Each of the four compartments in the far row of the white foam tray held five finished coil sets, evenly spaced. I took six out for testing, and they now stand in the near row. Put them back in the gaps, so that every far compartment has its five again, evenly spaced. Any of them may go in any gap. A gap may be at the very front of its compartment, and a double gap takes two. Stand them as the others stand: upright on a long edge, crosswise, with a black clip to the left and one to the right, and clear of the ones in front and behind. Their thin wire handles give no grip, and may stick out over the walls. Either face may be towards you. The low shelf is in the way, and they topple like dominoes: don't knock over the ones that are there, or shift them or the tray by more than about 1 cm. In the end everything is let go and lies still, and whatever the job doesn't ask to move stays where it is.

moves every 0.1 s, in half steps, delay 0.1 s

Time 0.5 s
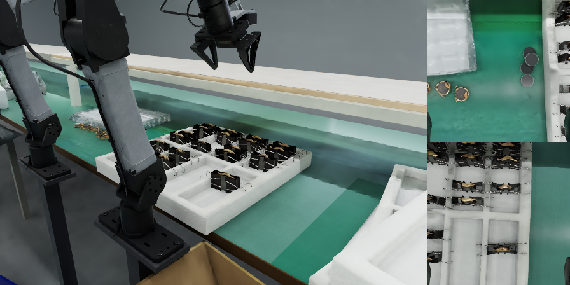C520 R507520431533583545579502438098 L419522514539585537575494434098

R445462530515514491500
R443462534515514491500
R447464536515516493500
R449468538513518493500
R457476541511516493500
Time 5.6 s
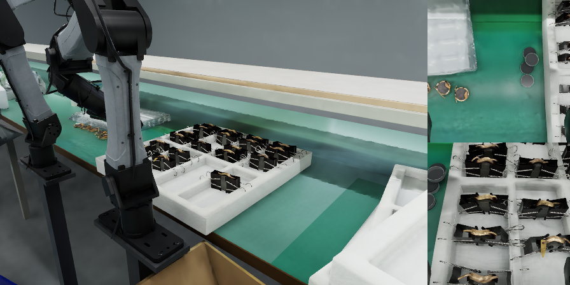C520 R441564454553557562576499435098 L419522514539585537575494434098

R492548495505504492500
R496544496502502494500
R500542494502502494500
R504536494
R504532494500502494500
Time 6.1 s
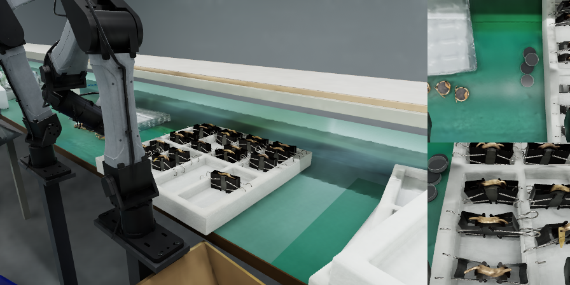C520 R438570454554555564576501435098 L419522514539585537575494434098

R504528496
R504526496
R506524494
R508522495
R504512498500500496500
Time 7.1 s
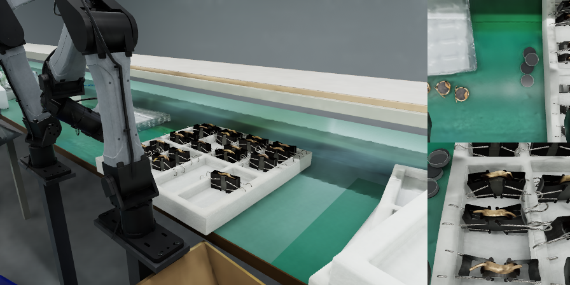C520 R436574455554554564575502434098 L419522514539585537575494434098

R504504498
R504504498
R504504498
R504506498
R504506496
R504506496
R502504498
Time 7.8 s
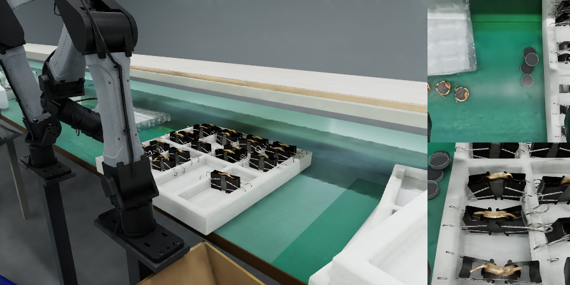C520 R436574456555553564575502434098 L419522514539585537575494434098

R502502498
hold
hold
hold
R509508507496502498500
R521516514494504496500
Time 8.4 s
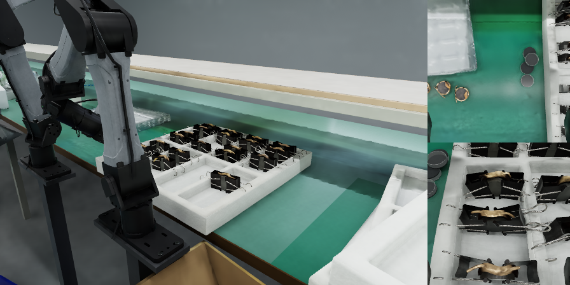C520 R436575455555553564575501434098 L419522514539585537575494434098

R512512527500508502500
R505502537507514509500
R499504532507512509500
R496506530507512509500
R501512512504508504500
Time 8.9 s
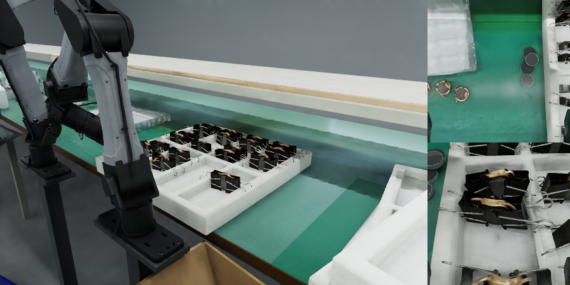C520 R437578459558553562572502431098 L419522514539585537575494434098

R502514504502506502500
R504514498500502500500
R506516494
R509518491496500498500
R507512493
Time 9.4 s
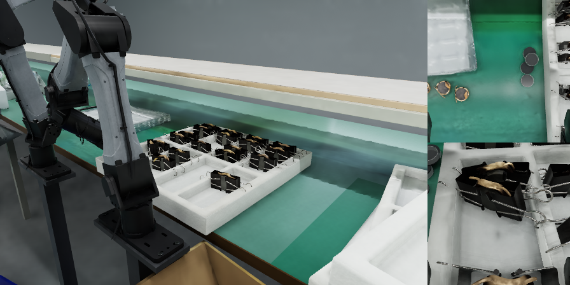C520 R437581459558553561571503430098 L419522514539585537575494434098

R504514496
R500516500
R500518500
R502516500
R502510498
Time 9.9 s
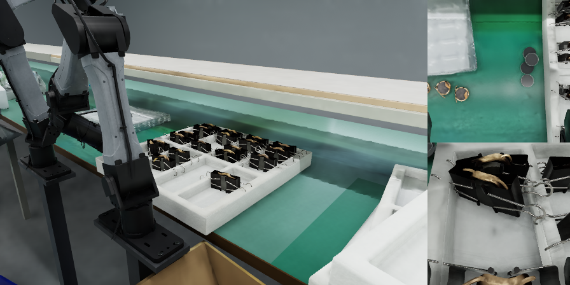C520 R438584458559553561571502430098 L419522514539585537575494434098

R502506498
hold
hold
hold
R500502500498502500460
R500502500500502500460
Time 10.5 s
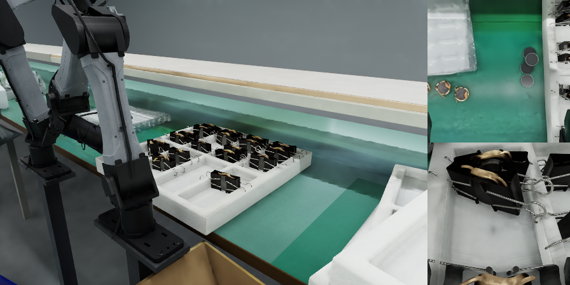C520 R438585458559553561571501430076 L419522514539585537575494434098

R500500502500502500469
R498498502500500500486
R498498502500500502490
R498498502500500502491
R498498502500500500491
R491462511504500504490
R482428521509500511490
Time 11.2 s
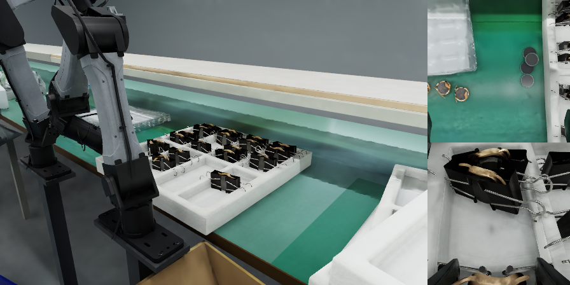C520 R438585458560553560571500430055 L419522514539585537575494434098

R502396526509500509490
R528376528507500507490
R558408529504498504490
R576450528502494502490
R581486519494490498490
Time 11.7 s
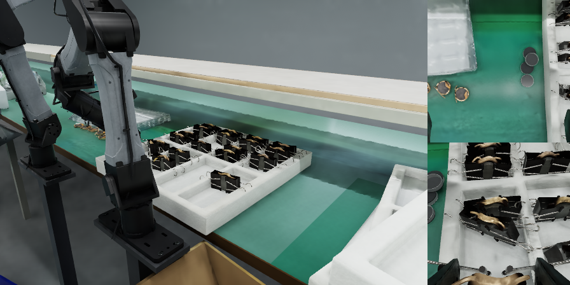C520 R444568464558552562569509428055 L419522514539585537575494434098

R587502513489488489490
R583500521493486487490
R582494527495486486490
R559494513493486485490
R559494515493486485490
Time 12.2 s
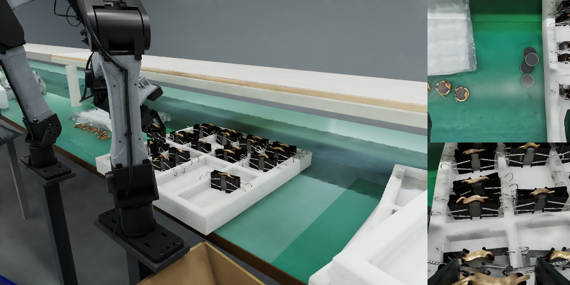C520 R459569469559549564571507430055 L419522514539585537575494434098

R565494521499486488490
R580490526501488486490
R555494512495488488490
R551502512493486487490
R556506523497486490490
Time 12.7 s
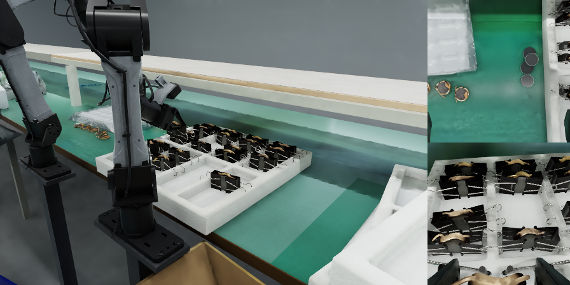C520 R473568475559543568574505433055 L419522514539585537575494434098

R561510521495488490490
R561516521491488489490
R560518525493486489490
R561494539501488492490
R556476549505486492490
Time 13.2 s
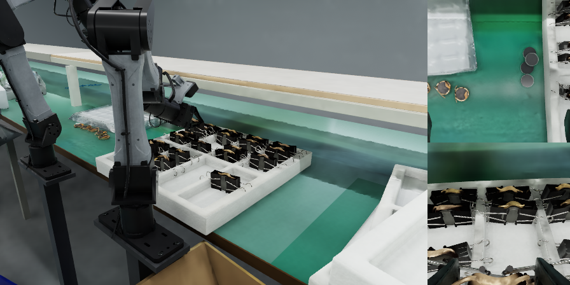C520 R487568481561537570574504433055 L419522514539585537575494434098

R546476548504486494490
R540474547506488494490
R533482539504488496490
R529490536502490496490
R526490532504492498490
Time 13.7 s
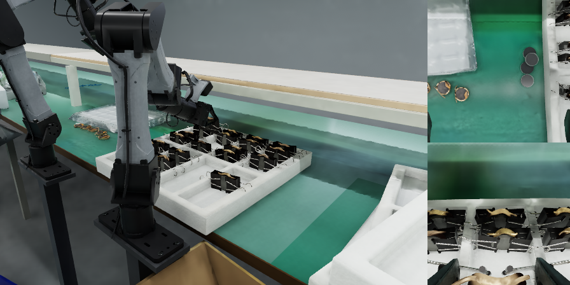C520 R497568487561535571576502435055 L419522514539585537575494434098

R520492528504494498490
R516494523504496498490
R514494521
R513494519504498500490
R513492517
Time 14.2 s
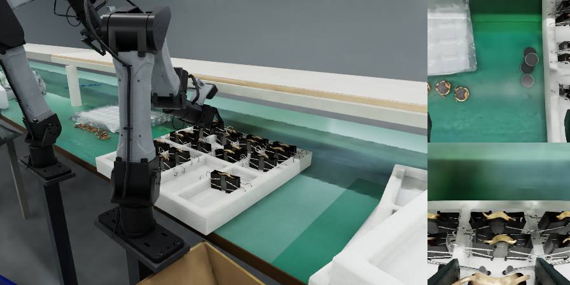C520 R500571489561536571576501435055 L419522514539585537575494434098

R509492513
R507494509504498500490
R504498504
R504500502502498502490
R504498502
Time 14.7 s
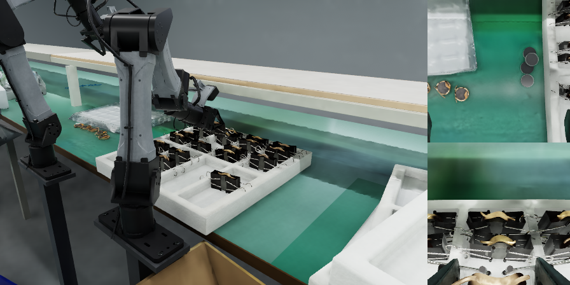C520 R501572490561536571575501434055 L419522514539585537575494434098

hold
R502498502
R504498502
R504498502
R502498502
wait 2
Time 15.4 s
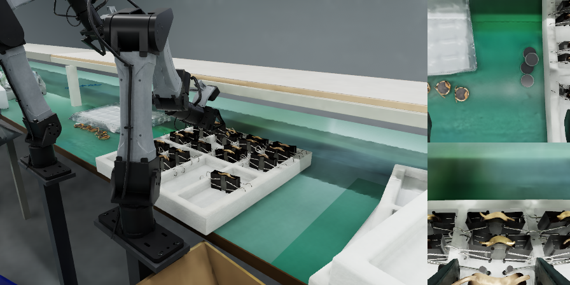C520 R501572490561536571576501435055 L419522514539585537575494434098

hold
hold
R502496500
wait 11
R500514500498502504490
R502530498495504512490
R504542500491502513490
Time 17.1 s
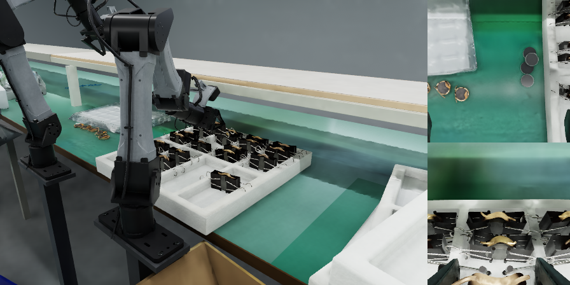C520 R501572490560537571576502435055 L419522514539585537575494434098

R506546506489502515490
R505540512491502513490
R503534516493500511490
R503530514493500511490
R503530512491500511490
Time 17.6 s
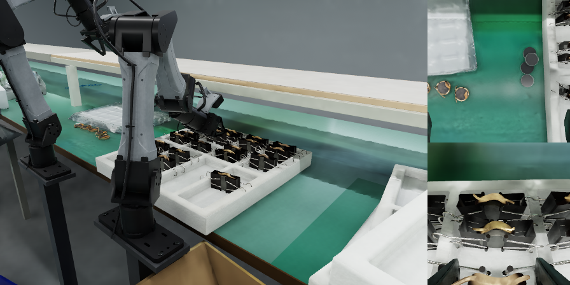C520 R502580489558547567575502434055 L419522514539585537575494434098

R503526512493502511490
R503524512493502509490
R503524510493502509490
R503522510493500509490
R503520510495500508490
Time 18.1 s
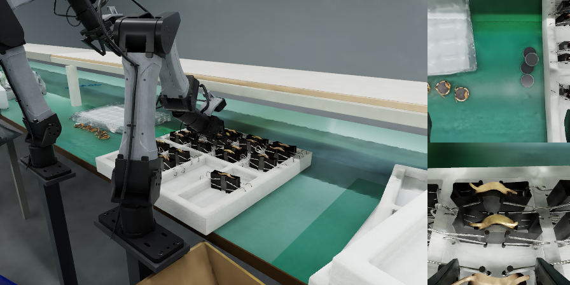C520 R503583490555553564575503433055 L419522514539585537575494434098

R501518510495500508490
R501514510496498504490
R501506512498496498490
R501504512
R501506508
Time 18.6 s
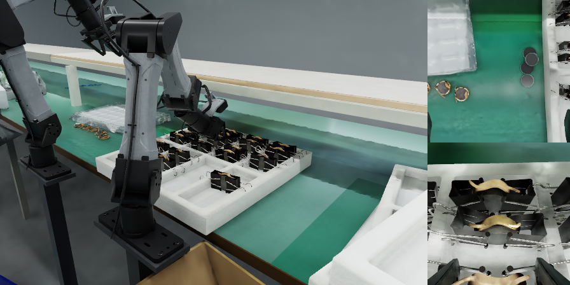C520 R504584491554554564575503434055 L419522514539585537575494434098

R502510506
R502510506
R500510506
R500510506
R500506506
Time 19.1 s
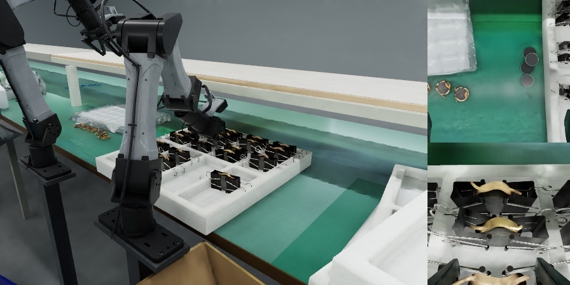C520 R504584492554554565576503435055 L419522514539585537575494434098

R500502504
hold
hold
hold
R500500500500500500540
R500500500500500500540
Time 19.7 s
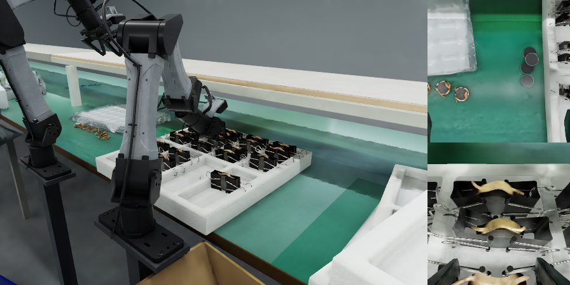C520 R504585492554554565576502435064 L419522514539585537575494434098

R500502500498500500525
R500502498498500500505
hold
R498506496
R498504496
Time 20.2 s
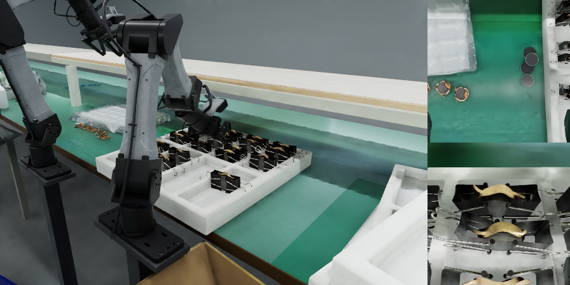C520 R504584493554554565576502435097 L419522514539585537575494434098

R498504496
R484504471496504502500
R470502445494508502500
R474498446496508500500
R466466447500506498500
R462446445502506498500
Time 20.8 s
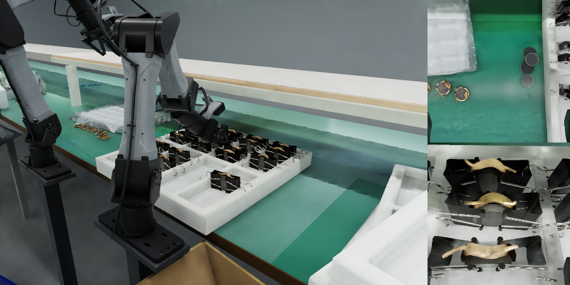C520 R500586486554558560575499434098 L419522514539585537575494434098

R439410457510506499500
R422384474518508497500
R413408485516508499500
R418432493518512501500
R440452497516514501500
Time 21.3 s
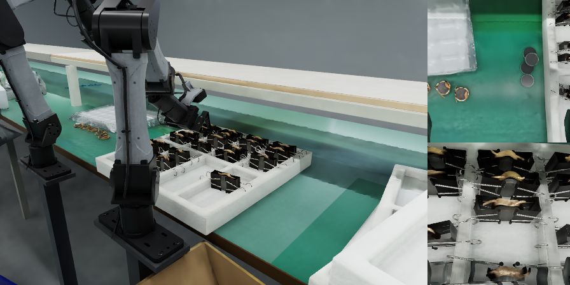C520 R486574480553559560576498435098 L419522514539585537575494434098

R443472491512514501500
R439482491508514501500
R435486491508512503500
R440490495510514503500
R450492494510514501500
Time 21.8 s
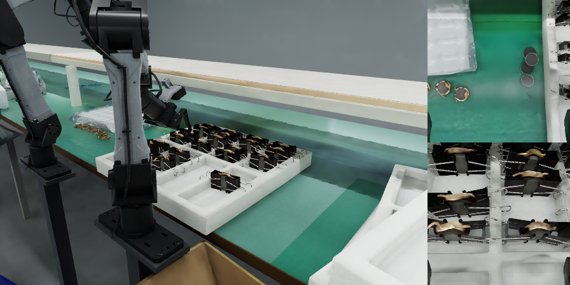C520 R471572477554561558575497434098 L419522514539585537575494434098

R454494496510512501500
R462492497510510501500
R466492497510508501500
R470492500510506501500
R472492504508506501500
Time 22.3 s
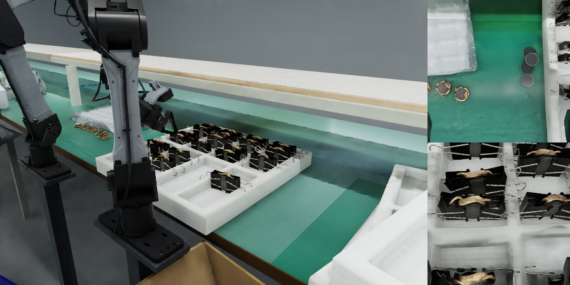C520 R461573476554562557573499432098 L419522514539585537575494434098

R475492506508504501500
R477492506508504501500
R486490503506502498500
R486490505506502498500
R486490505504502500500
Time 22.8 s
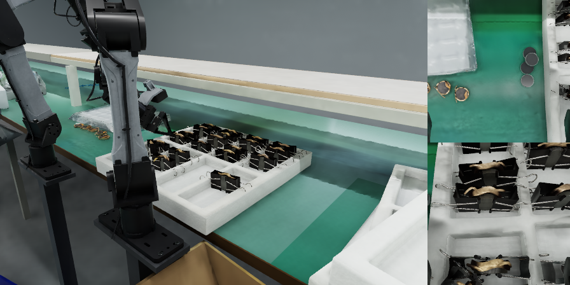C520 R457574477553562558573501432098 L419522514539585537575494434098

R490496501
R494502498
R496506496
R496506496
R496508494
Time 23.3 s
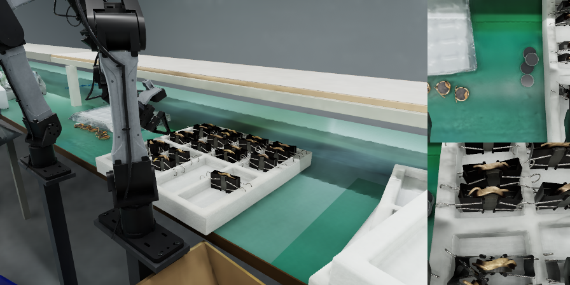C520 R456573477553562558573502431098 L419522514539585537575494434098

R497508492
R497508492
R497508492
R499508492
R501508492
R505504492
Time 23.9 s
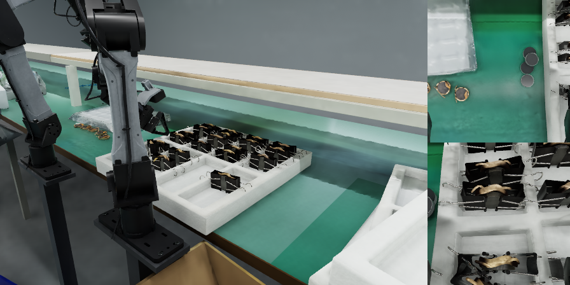C520 R456574477553562558573503432098 L419522514539585537575494434098

R502500496
hold
hold
hold
hold
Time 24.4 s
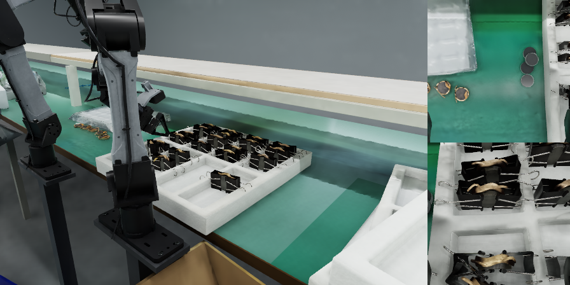C520 R456574476554561558572502431098 L419522514539585537575494434098

R507514507496496502500
R515528515492492503500
R517538515490490503500
R519544512488490501500
R519538508492494497500
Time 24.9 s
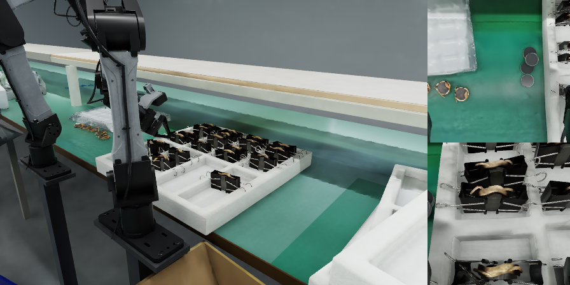C520 R457578479552561560574503433098 L419522514539585537575494434098

R522530506494498494500
R520520502494498494500
R512514499496500498500
R506510500
R500512502500502502500
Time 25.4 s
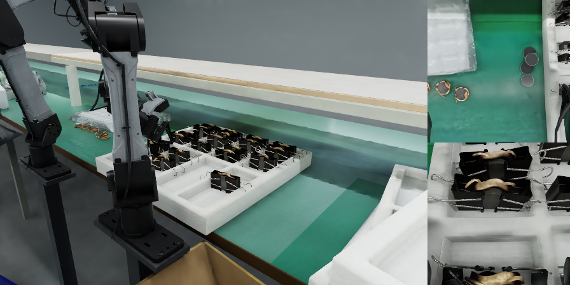C520 R458582479552561560575501434098 L419522514539585537575494434098

R498514502
R500514500
R502516500
R502512500
R502508500
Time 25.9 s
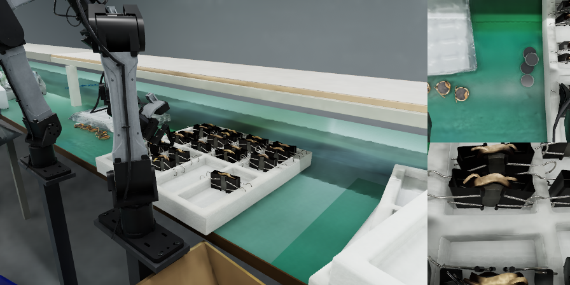C520 R458584480552561559574501433098 L419522514539585537575494434098

R502504500
hold
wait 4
R502502500500500500460
R500502500500500500460
R500502500500500500470
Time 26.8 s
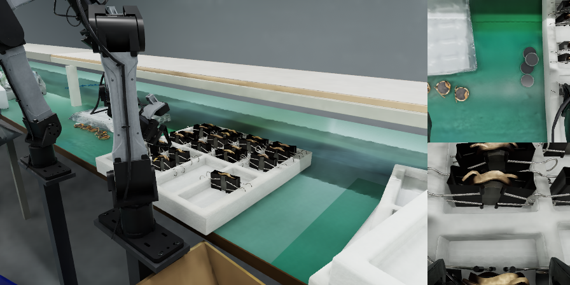C520 R458584480552561559574502433067 L419522514539585537575494434098

R500502498500500500487
R500502498498500500490
R500502498498500500491
R500502498498500500491
R497464508504500502490
R492426519510500505490
R502396528509496507490
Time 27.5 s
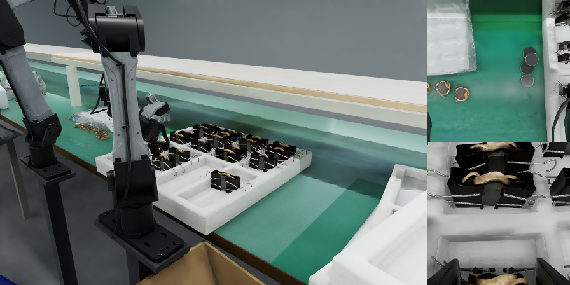C520 R458584479553562558574500433055 L419522514539585537575494434098

R509374539513492509490
R527378560522494502490
R544398572525498492490
R545426564521498486490
R550458552516498481490
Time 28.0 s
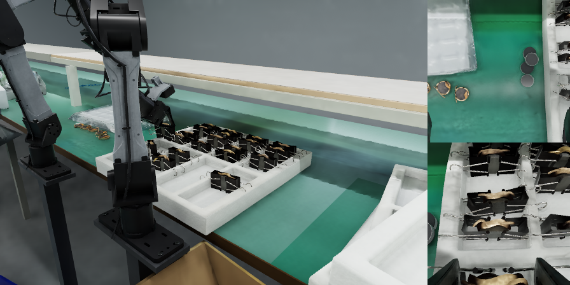C520 R464570487553558562575504433055 L419522514538585537575494434098

R555488541510498477490
R557498539506498474490
R557500535504498474490
R547494540506496478490
R539490539507496485490
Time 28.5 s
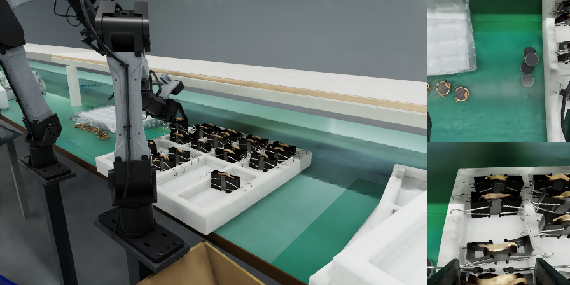C520 R472570496557546568576503434055 L419522514538585537575494434098

R530476547509494489490
R526462556513492493490
R522460556514492495490
R520460554514494497490
R517470543510496497490
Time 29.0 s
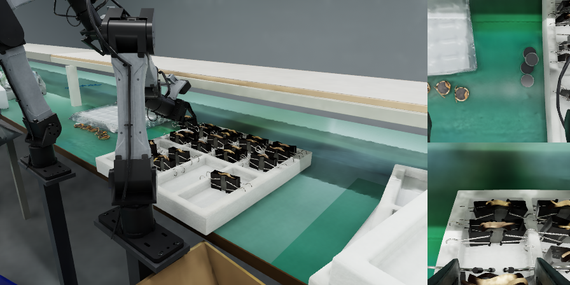C520 R478570503559539571577501436055 L419522514538585537575494434098

R515478535508498499490
R512480531508498499490
R510476531510500499490
R508476529510500501490
R510476527510500501490
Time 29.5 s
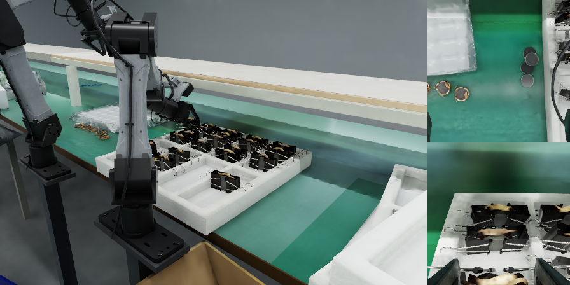C520 R480573506559539570576499436055 L419522514538585537575494434098

R510474521510500501490
R509476517508500501490
R505478512506500500490
R505480512506500500490
R505480512506500500490
R505480512506500500490
R505478512506500500490
R505478512506500500490
R505480512506500500490
R503480512506500500490
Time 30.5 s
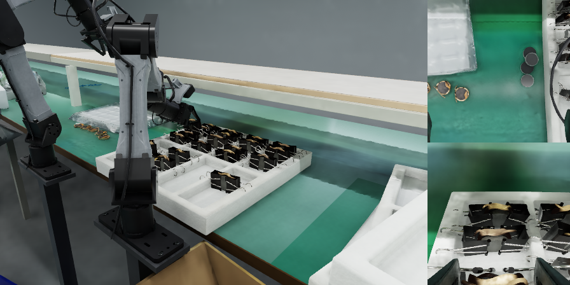C520 R482573506560539570576500435055 L419522514538585537575494434098

R499484510
R498490506
R498494504
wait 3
R500504500
R500510498500500504490
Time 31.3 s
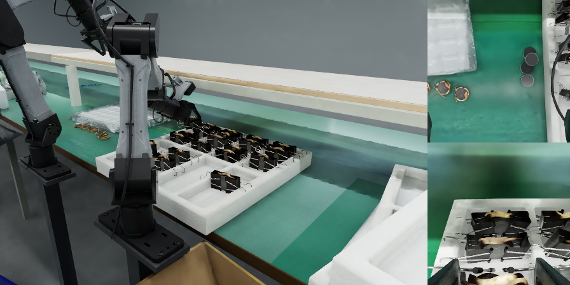C520 R482572508560538570576501435055 L419522514538585537575494434098

R500518496498502506490
R502522494497504508490
R502526494495504508490
R504528498495502508490
R502526498495502508490
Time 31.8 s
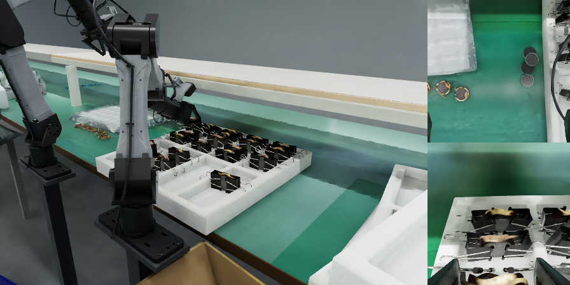C520 R482573507559539570576502435055 L419522514538585537575494434098

R502526498493502507490
R502526500493502507490
R504522500495502508490
R504524500493502507490
R504526500493502509490
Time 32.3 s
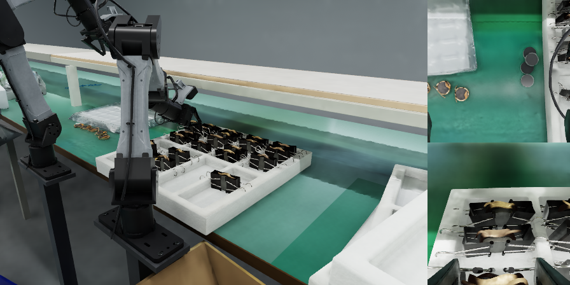C520 R482576508558544569576502435055 L419522514538585537575494434098

R502522500495502508490
R502524500493502507490
R502526500491502509490
R504526500491504511490
R506526500491504511490
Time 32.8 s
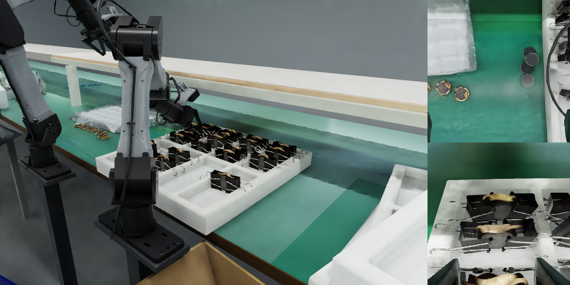C520 R483579508556550566575502434055 L419522514538585537575494434098

R504524502493502511490
R502524502491502511490
R502524500491502511490
R502524500491502511490
R502522500493502509490
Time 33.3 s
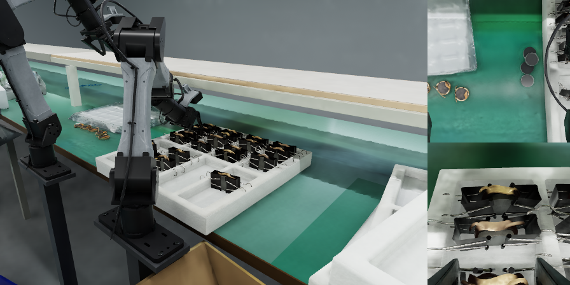C520 R483581509554556563575502434055 L419522514538585537575494434098

R502522500493502509490
R502522500493504509490
R502520498493504509490
R502514502496500504490
R500508504498496500490
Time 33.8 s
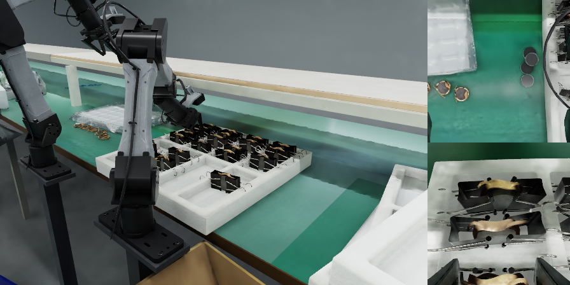C520 R484583510551561560575503434055 L419522514538585537575494434098

R500508502
R500510500
R502510498
R502510498
R502510496
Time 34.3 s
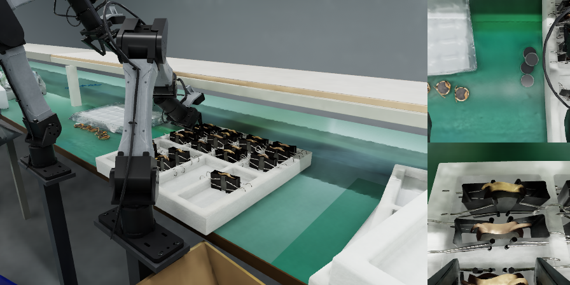C520 R484583510550561561576503435055 L419522514538585537575494434098

R502510498
R502510498
R500508498
R500504498
hold
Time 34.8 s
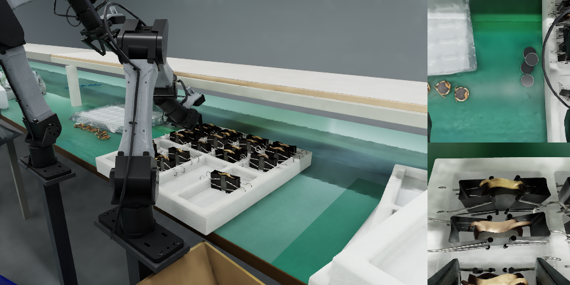C520 R484584510551561561576502435055 L419522514538585537575494434098

hold
R500500498498500500540
R500500498500500500540
R500500500500500500526
R500500498498500500505
